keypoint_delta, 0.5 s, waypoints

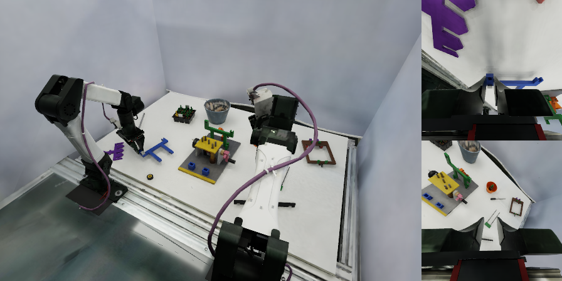R 177 429 555, 3 42 91, 92 -36 14, 33. L -334 655 740, -3 100 2, 66 1 75, 18. Camera 692, -1 63 77, 100 1 0

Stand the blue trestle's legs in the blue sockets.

R500500500496502499504498501 L527444494507485546522493585
